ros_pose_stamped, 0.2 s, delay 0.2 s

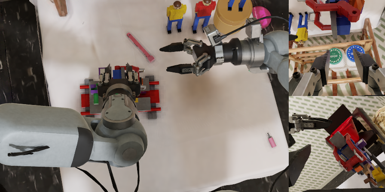R 448 -103 264, 13 99 5, 74 -6 -67, 100. L 444 7 310, 71 -13 -69, 19 98 1, 34. Camera 107 33 1359, 23 -6 -97, -25 -97 0
right_pose: {position: {x: 0.4477, y: -0.1034, z: 0.2643}, orientation: {x: -0.646, y: -0.239, z: -0.336, w: 0.642}}
right_gripper: {position: 0.1004}
left_pose: {position: {x: 0.4435, y: 0.0070, z: 0.3101}, orientation: {x: 0.089, y: 0.916, z: -0.032, w: 0.389}}
left_gripper: {position: 0.0343}

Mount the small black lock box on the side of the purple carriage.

right_pose: {position: {x: 0.4476, y: -0.1034, z: 0.2643}, orientation: {x: -0.646, y: -0.239, z: -0.337, w: 0.642}}
right_gripper: {position: 0.0998}
left_pose: {position: {x: 0.4412, y: 0.0102, z: 0.3104}, orientation: {x: 0.090, y: 0.917, z: -0.031, w: 0.388}}
left_gripper: {position: 0.0331}
